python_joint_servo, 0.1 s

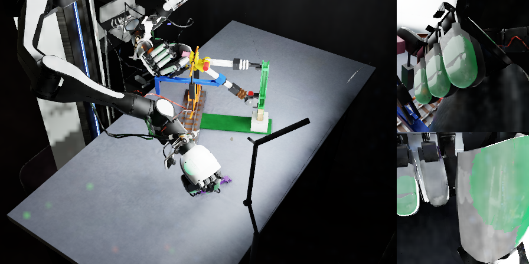R joints -25 -79 83 -78 -44 40, 550 -180 35, 16 47 -87, -93 37 3, 29, tips 33 99 73, 35 46 78, 22 75 8, 38 73 -4, 53 71 -16. L joints 46 -81 26 146 76 59, 342 46 258, 90 41 -13, 41 -91 1, 23, tips 27 -97 78, 26 -47 80, 19 -74 16, 36 -73 4, 52 -73 -7. Camera 999 -866 1044, -40 59 -70, 83 56 0
right.servo_j([-0.439, -1.384, 1.450, -1.358, -0.765, 0.700])
right.gripper.move(0.029)
right.move_thumb(0.033, 0.099, 0.073)
right.move_index(0.035, 0.046, 0.078)
right.move_middle(0.022, 0.075, 0.008)
right.move_ring(0.038, 0.073, -0.004)
right.move_little(0.053, 0.071, -0.016)
left.servo_j([0.805, -1.418, 0.446, 2.542, 1.328, 1.022])
left.gripper.move(0.023)
left.move_thumb(0.027, -0.097, 0.078)
left.move_index(0.026, -0.047, 0.080)
left.move_middle(0.019, -0.074, 0.016)
left.move_ring(0.036, -0.073, 0.004)
left.move_little(0.052, -0.073, -0.007)

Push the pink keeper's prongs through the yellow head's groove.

right.gripper.move(0.034)
left.servo_j([0.805, -1.417, 0.446, 2.542, 1.327, 1.021])
left.gripper.move(0.007)
left.move_thumb(0.027, -0.098, 0.078)
